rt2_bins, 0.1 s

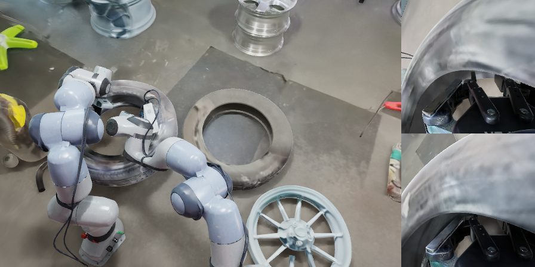R 525 322 182, 65 -7 -75, -63 -61 -48, 40. L 315 589 189, -77 0 -64, 53 57 -63, 39. Camera -90 -215 1337, 48 22 -85, 42 -91 0

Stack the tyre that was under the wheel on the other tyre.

0 128 128 141 128 128 128 140 128 128 140 128 127 128 138
